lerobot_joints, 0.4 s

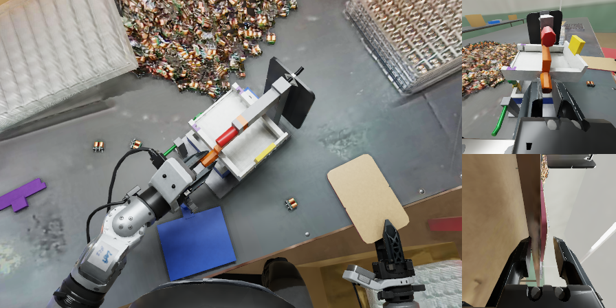R joints 4 -37 33 51 -50 -17 -76, 182 -284 2, 99 12 1, -1 -1 100, 34. L joints -2 37 -16 -30 -19 22 -16, 277 45 105, 69 -68 -26, -72 -69 -10, 16. Camera 107 3 718, 28 0 -96, 2 -100 0
{"right_j1.pos": 4.3, "right_j2.pos": -37.2, "right_j3.pos": 33.0, "right_j4.pos": 51.4, "right_j5.pos": -50.0, "right_j6.pos": -17.1, "right_j7.pos": -76.4, "right_grip.pos": 42, "left_j1.pos": -2.4, "left_j2.pos": 37.3, "left_j3.pos": -16.2, "left_j4.pos": -29.7, "left_j5.pos": -18.8, "left_j6.pos": 21.7, "left_j7.pos": -15.8, "left_grip.pos": 20}

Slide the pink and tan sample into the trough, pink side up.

{"right_j1.pos": 6.1, "right_j2.pos": -37.2, "right_j3.pos": 33.5, "right_j4.pos": 51.4, "right_j5.pos": -50.2, "right_j6.pos": -16.8, "right_j7.pos": -76.4, "right_grip.pos": 0, "left_j1.pos": -2.4, "left_j2.pos": 37.3, "left_j3.pos": -16.2, "left_j4.pos": -29.7, "left_j5.pos": -18.8, "left_j6.pos": 21.7, "left_j7.pos": -15.8, "left_grip.pos": 0}
